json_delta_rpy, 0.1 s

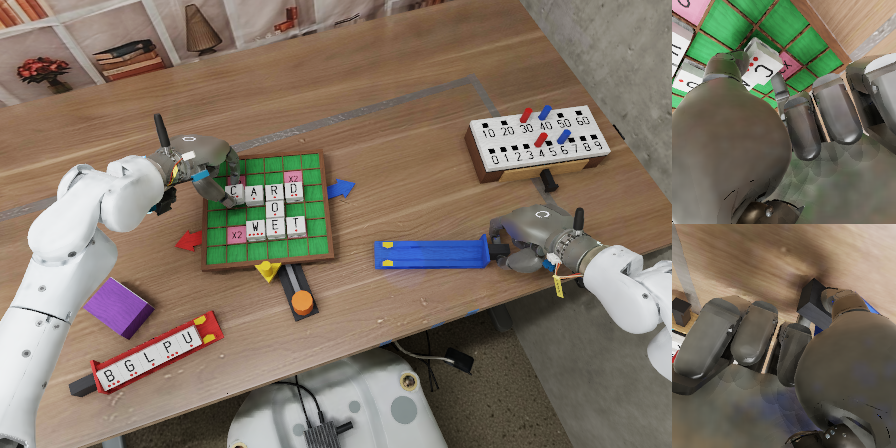R 368 -375 21, 1 0 -100, -93 36 -1, 16, tips -58 -150 228, -57 -175 229, -30 -138 133, -6 -138 135, 8 -150 123. L 627 41 65, -13 -6 -99, 96 -25 -11, 28, tips -64 146 220, -65 187 222, -35 150 122, -17 156 123, 5 158 114. Camera 173 11 783, 41 -15 -90, -35 -94 0

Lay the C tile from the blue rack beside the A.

{"right": {"grip": 0.11}, "left": {"position": {"x": 1.0, "y": 0.3, "z": -1.9}, "grip": 0.24}}
